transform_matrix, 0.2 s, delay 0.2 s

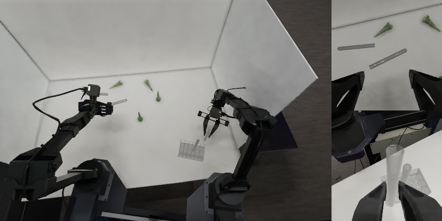R 237 -211 165, -81 26 -53, 33 94 -5, 15. L 339 321 201, 71 5 -70, -1 -100 -8, 67. Camera -107 -23 990, 48 3 -87, 9 -100 2
right matrix: -0.484 0.333 -0.809 0.237 0.219 0.942 0.257 -0.211 0.847 -0.053 -0.529 0.165; gripper: 0.015
left matrix: 0.700 -0.012 0.714 0.339 -0.067 -0.997 0.048 0.321 0.711 -0.081 -0.698 0.201; gripper: 0.067

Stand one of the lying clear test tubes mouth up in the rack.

right matrix: -0.409 0.314 -0.857 0.225 0.137 0.949 0.283 -0.214 0.902 -0.002 -0.431 0.140; gripper: 0.000
left matrix: 0.699 -0.012 0.715 0.339 -0.066 -0.997 0.048 0.321 0.712 -0.081 -0.697 0.201
